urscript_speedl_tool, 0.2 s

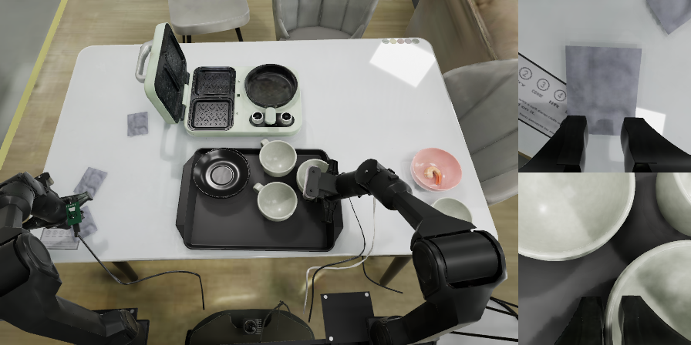R 130 795 325, -46 87 19, 16 -13 98, 8. L -486 797 257, -4 100 5, 84 0 54, 20. Camera 856, -1 90 44, 100 1 0

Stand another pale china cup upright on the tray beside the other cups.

speedl(in_tool([0.000, 0.000, 0.000, -0.02, 0.00, 0.01]), a=5) # right
rq_move(162) # right
speedl(in_tool([0.000, 0.000, 0.000, 0.00, 0.00, 0.00]), a=5) # left
rq_move(194) # left
